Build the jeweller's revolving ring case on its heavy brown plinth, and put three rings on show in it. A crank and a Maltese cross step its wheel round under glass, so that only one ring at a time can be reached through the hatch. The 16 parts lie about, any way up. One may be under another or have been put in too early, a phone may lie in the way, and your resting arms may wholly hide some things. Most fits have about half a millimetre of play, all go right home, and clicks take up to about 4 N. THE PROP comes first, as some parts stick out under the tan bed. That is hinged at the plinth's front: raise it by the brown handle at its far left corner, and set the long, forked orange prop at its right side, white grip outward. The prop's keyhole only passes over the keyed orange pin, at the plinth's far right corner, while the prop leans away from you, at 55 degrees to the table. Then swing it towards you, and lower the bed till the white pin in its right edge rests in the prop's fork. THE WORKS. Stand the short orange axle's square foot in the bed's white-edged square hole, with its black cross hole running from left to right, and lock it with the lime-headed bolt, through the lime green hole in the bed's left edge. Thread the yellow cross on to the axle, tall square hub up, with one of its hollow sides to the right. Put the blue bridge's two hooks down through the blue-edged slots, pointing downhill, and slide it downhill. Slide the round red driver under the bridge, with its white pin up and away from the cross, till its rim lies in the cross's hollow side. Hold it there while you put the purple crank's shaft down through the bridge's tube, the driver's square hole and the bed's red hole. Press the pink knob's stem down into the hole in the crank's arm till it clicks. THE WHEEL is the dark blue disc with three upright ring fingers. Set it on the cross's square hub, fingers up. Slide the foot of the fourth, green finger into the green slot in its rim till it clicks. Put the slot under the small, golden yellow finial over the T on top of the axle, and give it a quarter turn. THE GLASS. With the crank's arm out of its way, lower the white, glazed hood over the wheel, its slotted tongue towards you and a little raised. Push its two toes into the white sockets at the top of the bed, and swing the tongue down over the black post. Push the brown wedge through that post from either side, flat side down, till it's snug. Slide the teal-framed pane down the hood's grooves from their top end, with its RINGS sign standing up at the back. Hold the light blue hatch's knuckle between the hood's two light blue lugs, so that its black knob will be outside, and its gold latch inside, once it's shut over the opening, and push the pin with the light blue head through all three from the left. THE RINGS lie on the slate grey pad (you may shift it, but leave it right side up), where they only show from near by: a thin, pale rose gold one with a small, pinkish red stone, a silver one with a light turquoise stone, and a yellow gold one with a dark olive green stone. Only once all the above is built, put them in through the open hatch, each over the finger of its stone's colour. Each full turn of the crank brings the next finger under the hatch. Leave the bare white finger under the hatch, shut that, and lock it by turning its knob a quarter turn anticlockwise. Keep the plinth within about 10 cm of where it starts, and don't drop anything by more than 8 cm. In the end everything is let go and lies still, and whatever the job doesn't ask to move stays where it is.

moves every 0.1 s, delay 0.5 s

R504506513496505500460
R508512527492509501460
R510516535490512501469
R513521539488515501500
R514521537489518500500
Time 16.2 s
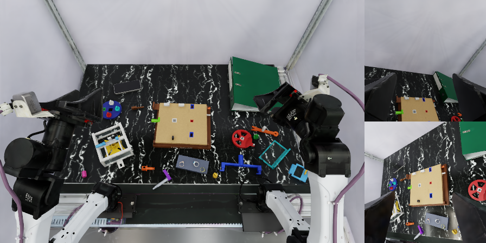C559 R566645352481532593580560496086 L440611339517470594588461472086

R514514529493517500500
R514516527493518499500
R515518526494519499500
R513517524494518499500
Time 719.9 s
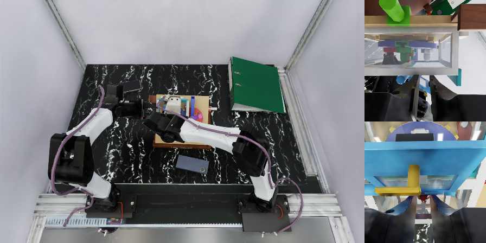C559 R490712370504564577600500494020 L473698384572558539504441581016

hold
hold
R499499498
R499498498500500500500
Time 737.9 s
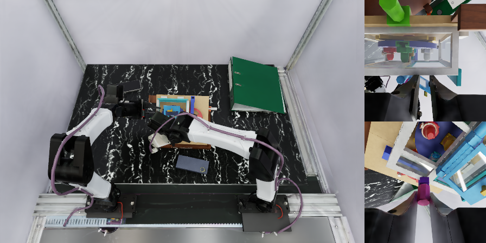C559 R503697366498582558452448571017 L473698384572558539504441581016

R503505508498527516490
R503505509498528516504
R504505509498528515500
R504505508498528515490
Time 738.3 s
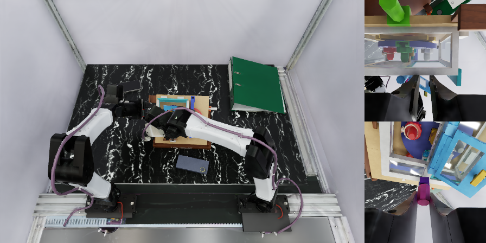C559 R502696367499581558479443579017 L473698384572558539504441581016

R505505508498528515490
R505505508498528515504
R505505508499527515500
R506506509499527515490
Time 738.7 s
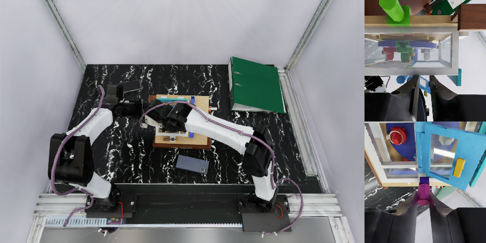C559 R502695369498581559507442581017 L473698384572558539504441581016

R506506509499527515490
R506504509499528516504
R506503509499528516500
R506503509499528516490
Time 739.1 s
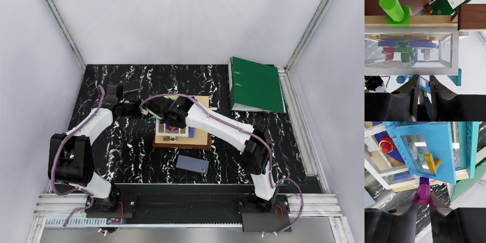C559 R502694370499581559535445576017 L473698384572558539504441581016

R507503508499528516490
R508503508499528517504
R508502508499528517500
R509501508499527517490
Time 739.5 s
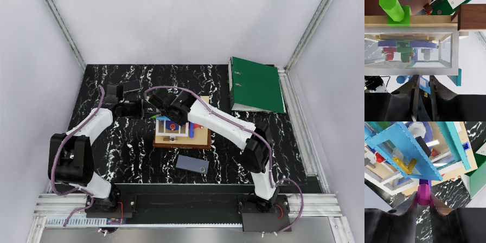C559 R503693372500581559559453566017 L473698384572558539504441581016

R510499507500527517490
R512498507500528517504
R512496505501528518500
R509496504501521514490
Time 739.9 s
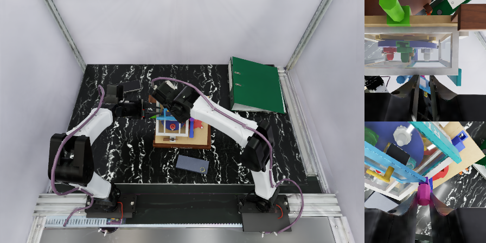C559 R504693373501581558579464550017 L473698384572558539504441581016

R508497503501514509490
R506498502500509505504
R505499503500506503500
R505499503500504502490
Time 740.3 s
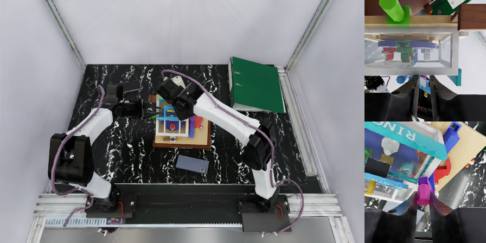C559 R506694374502582557594479527017 L473698384572558539504441581016

R505499503500504501490
R505499503501503500504
R505499502
R504499501501501499490
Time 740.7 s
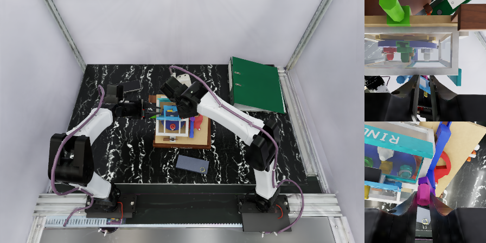C559 R507693374502582557597485518017 L473698384572558539504441581016

R503499501
R502499501501500499504
R502499501
R502500501
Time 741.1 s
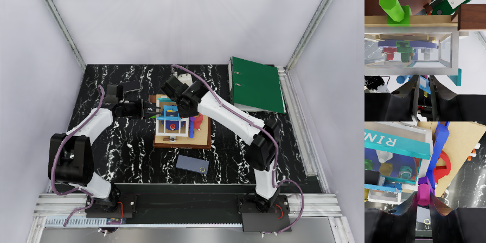C559 R507693375502582557598487516017 L473698384572558539504441581016

R502500501500500499490
hold
R501500501500500499504
hold
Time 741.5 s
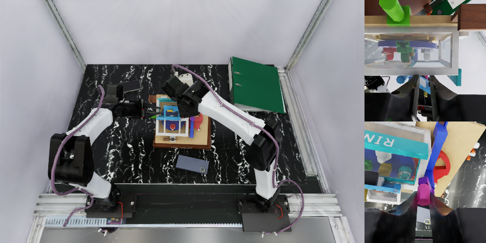C559 R507693375502582557598487515017 L473698384572558539504441581016

R503499501500505503500
R505498502501510506490
R506499502501516510490
R507499501501519513504
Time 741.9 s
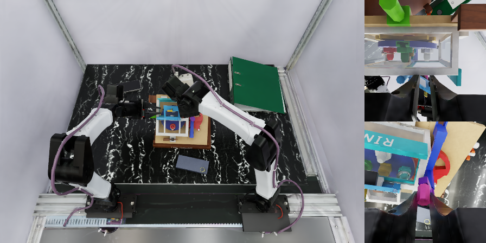C559 R508693375502582557598487515017 L473698384572558539504441581016

R505499500501521516500
R504500500501522517500
R502500500501523518490
R499500500501523519490
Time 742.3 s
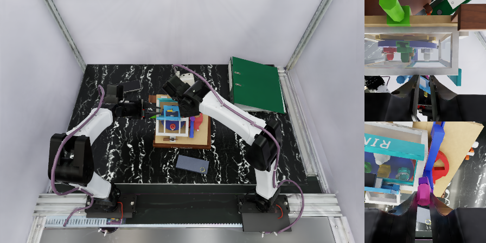C559 R508693375503582557599489511017 L473698384572558539504441581016

R498500500501523520504
R498500500501523520500
R497500500501523520500
R497500500501523520490
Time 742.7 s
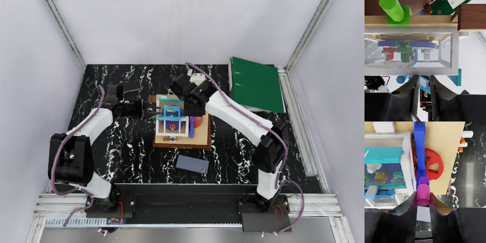C559 R512693375505582557600500491017 L473698384572558539504441581016

R497501500501523521490
R497501500501523521504
R497501500501523521500
R497501500501523521500
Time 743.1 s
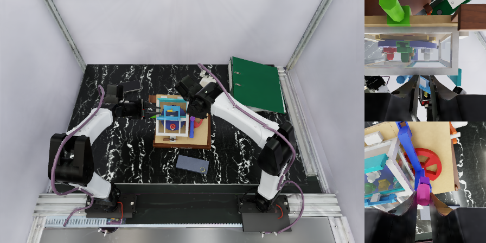C559 R515693374506582557594514470017 L473698384572558539504441581016

R497501500501523521490
R497501500501523521490
R497501499501523520504
R497502498501524520500
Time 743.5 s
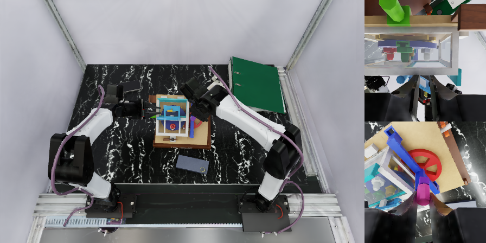C559 R516694373506582557583528451017 L473698384572558539504441581016

R496502497501524520500
R496502497501524520490
R495502498501517515490
R495501498500511510504
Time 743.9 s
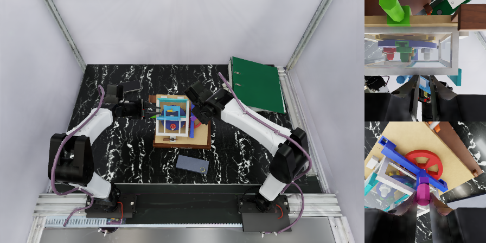C559 R517695372505582557565540436017 L473698384572558539504441581016

R494501499500505505500
R495501499500502503500
R495502498500501502518
R495502498500500502518
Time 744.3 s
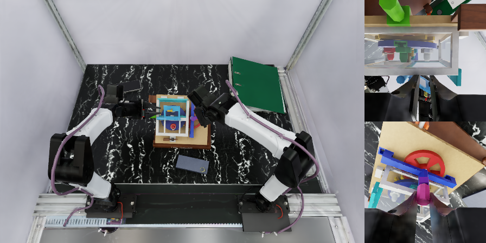C559 R518695372504582557542550424017 L473698384572558539504441581016

R495502498500500501516
R495502499
R495502499
R497502500
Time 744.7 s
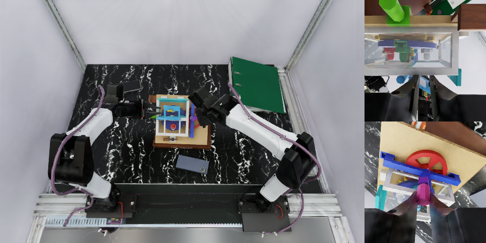C559 R518695372504582557534552422018 L473698384572558539504441581016

R497502500
R498502500
R499502500
R500502500
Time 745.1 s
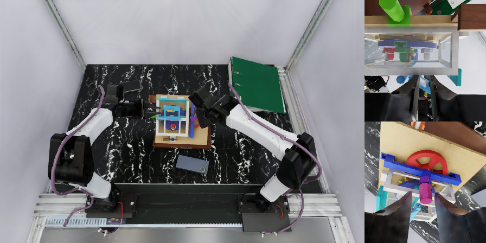C559 R518695372504582557532553421034 L473698384572558539504441581016

R500502501
R500502501
R500502501
R500502501
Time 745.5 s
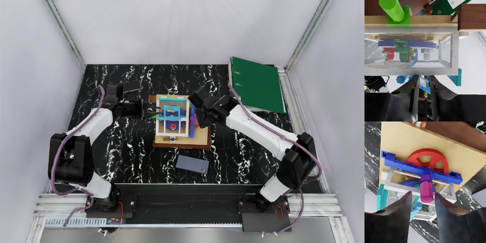C559 R517695372503582557532553422034 L473698384572558539504441581016

R500502501
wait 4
R500499500500504504500
R500499500500509507500
R502499502500514515500
R502500501500512513500
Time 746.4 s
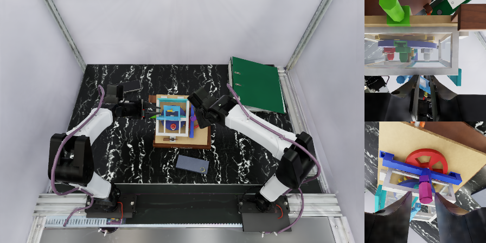C559 R517696372504582557533553421034 L473698384572558539504441581016

R502499500500508511500
R500493499501505508500
R500491500501503507500
R501493498500502506500
R502494498500501505500
R502495498500501504500
